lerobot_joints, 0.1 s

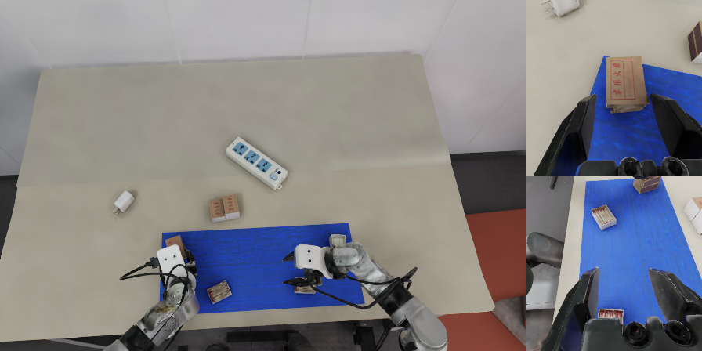R joints -56 -58 58 3 46 10 55, 275 -44 89, -2 80 -60, 100 3 0, 46. L joints -21 64 -38 -22 -92 9 64, 321 217 48, 74 26 -62, 32 -95 -1, 50. Camera 60 19 1020, 44 -1 -90, 0 -100 1
{"right_j1.pos": -55.7, "right_j2.pos": -58.3, "right_j3.pos": 57.8, "right_j4.pos": 2.9, "right_j5.pos": 45.7, "right_j6.pos": 10.3, "right_j7.pos": 54.6, "right_grip.pos": 56, "left_j1.pos": -20.7, "left_j2.pos": 63.7, "left_j3.pos": -38.0, "left_j4.pos": -22.1, "left_j5.pos": -92.1, "left_j6.pos": 9.1, "left_j7.pos": 63.6, "left_grip.pos": 61}

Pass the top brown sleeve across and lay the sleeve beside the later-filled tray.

{"right_j1.pos": -60.0, "right_j2.pos": -55.0, "right_j3.pos": 58.4, "right_j4.pos": 2.1, "right_j5.pos": 46.2, "right_j6.pos": 16.2, "right_j7.pos": 53.1, "right_grip.pos": 58, "left_j1.pos": -21.3, "left_j2.pos": 63.3, "left_j3.pos": -38.1, "left_j4.pos": -21.4, "left_j5.pos": -91.9, "left_j6.pos": 9.3, "left_j7.pos": 63.1, "left_grip.pos": 62}
